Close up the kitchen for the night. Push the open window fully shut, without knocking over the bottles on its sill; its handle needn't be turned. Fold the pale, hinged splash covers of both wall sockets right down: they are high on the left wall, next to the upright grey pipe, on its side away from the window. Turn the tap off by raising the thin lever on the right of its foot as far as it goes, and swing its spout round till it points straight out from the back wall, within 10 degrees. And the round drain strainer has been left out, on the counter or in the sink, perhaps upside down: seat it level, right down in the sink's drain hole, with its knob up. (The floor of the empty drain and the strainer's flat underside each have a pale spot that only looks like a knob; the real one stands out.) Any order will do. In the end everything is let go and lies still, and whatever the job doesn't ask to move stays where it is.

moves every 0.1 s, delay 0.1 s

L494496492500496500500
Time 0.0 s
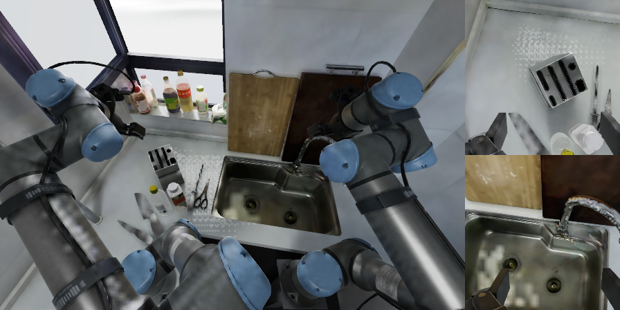C549 R580620372498587549600502501087 L411620370498588548600502501088

L487492484500492500500
L474484468499484499500
L465479459499478499500
L458474449499474499500
L457474447500473500500
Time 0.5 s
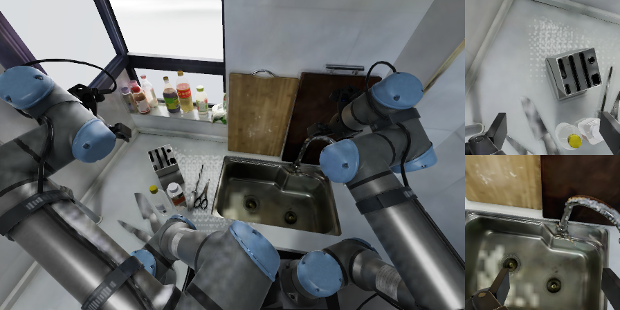C549 R580620372498587549600502501087 L401614358489589545597501523088

L456473446500473499500
L456474447499472499500
L455474447499472499500
L455475447499472500500
L453476447500473501500
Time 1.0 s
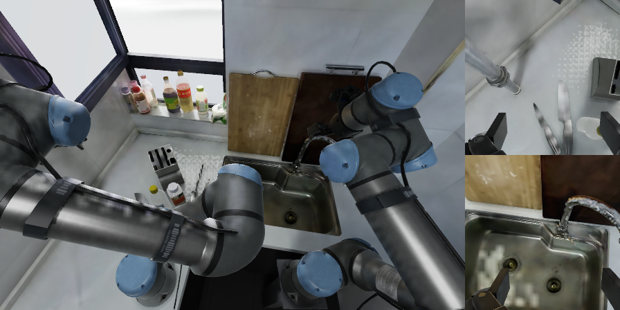C549 R580620372498587549600502501087 L381602333472589535578500562088

L451478449501473501500
L446482451502473503500
L444484454502473504500
L442488458502474506500
L441492462503476506500
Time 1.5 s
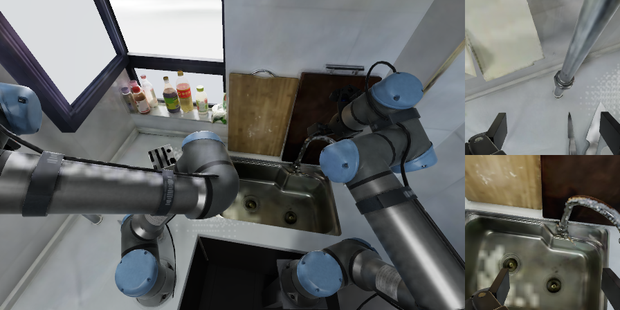C549 R580620372498587549600502501087 L357593311455587521545501589088

L449496469503480506500
L457497474502483505500
L471498483501488504500
L479498488501492503500
L490499495501497501500
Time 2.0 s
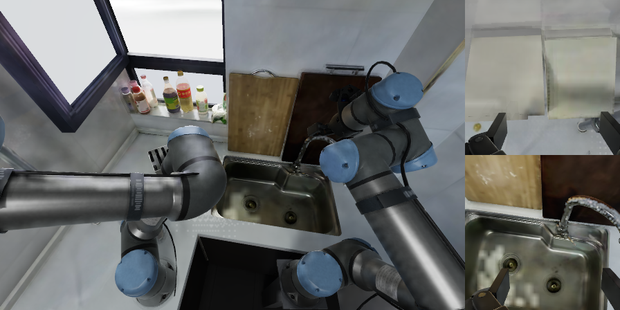C549 R580620372498587549600502501087 L337591298444582510518501598088

L495500497
hold
hold
hold
L498510500500500502500
L496520501501500504500
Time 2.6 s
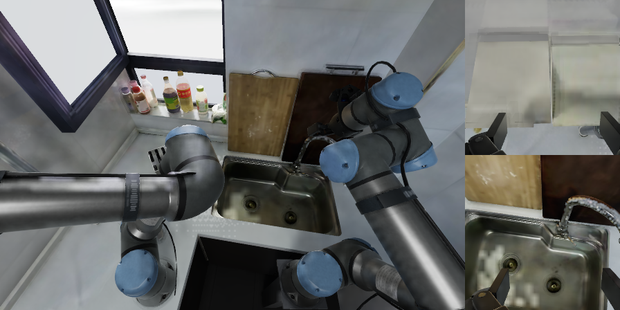C549 R580620372498587549600502501087 L335592297443582509517500599088

L492536502501500508500
L488544502502500510500
L484546502501499509500
L482540503501499507500
L478529504501500505500
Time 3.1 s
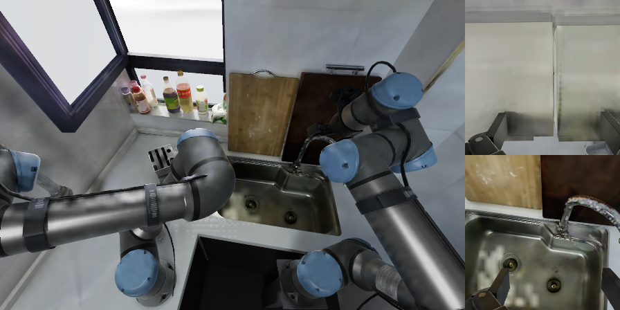C549 R580620372498587549600502501087 L330608298434574510516501599088

L475523504501500504500
L477513504
L481509504
L487503502
L491501502
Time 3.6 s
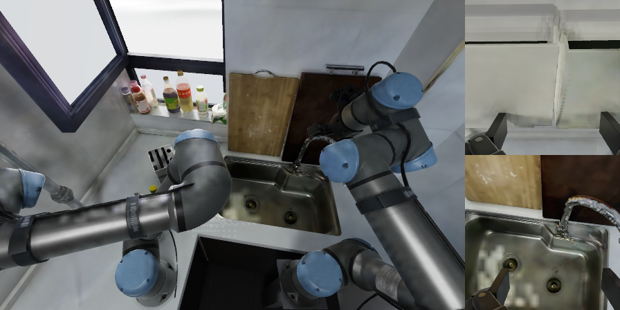C549 R580620372498587549600502501087 L321617300431571511516500599088

L496499501
L498499501
hold
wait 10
L510497500500502498500
L522496500499503496500
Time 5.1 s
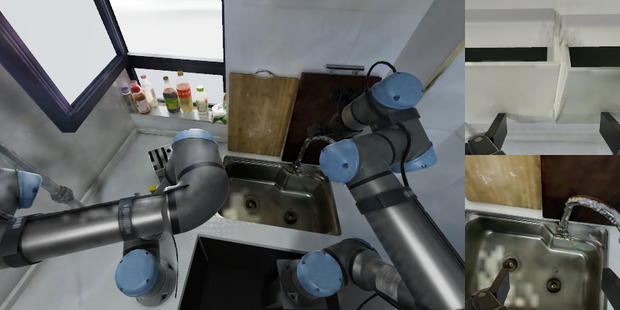C549 R580620372498587549600502501087 L320617300431572511516500599088

L545493502498507490500
L560492506497509487500
L567493520496516488500
L565498533496520492500
L561502545497525495500
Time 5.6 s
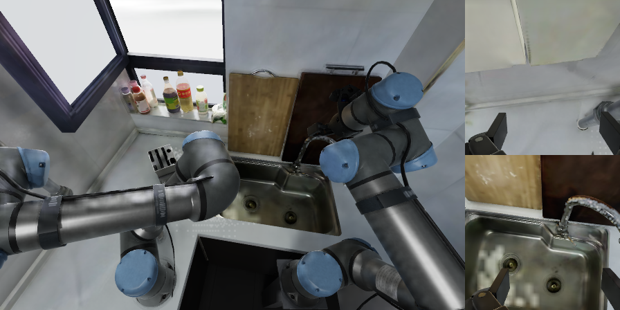C549 R580620372498587549600502501087 L342615304445582517531501595088

L559503549498525496500
L553502556500527499500
L549500560503528501500
L535496565509529506500
L524494566513528509500
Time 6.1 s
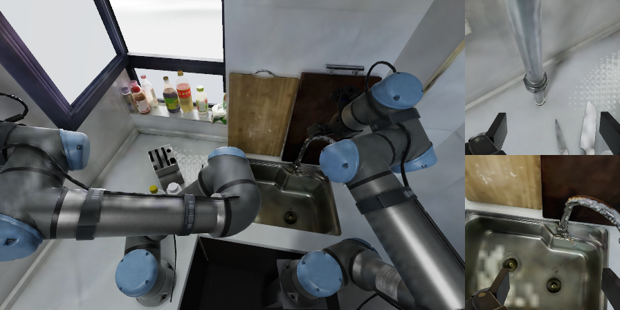C549 R580620372498587549600502501087 L367615329459583538568499574088

L509490564517525512500
L503489560518523512500
L497490550517519511500
L498492542514516509500
L498495528510511507500
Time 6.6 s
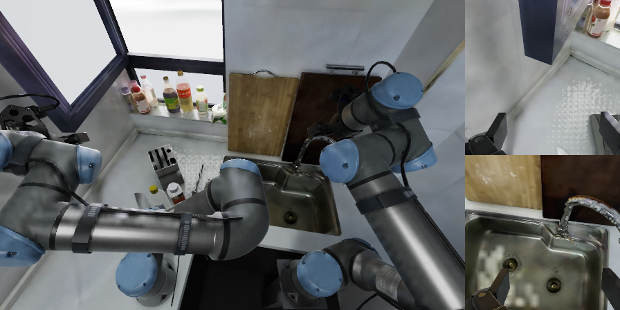C549 R580620372498587549600502501087 L370611356467562571590499544088

L499497520507507504500
L499499509503503502500
L500500504
hold
hold
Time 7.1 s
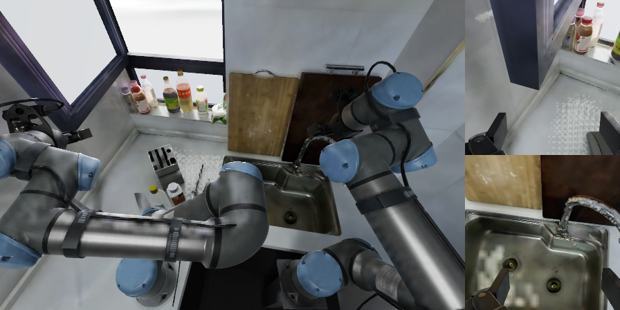C549 R580620372498587549600502501087 L370610363470555578593500536088

L494500506502500501500
L488500512504500502500
L478500523508500503500
L473500528510500503500
L473501532510503503500
L478501531509505502500
